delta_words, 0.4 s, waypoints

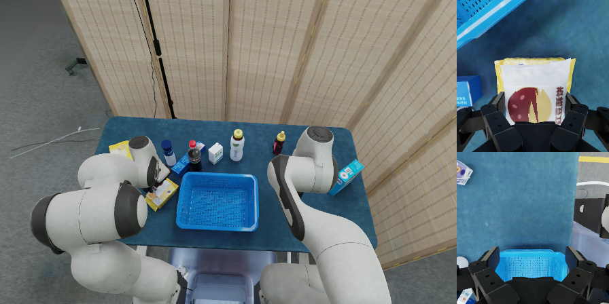R 257 892 431, 0 100 1, -4 1 -100, 85. L -293 1093 529, 0 100 -1, -60 -1 -80, 71. Camera 1206, 2 84 54, 100 -2 0

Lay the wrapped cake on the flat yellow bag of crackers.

L down 35 cw 1 close 40
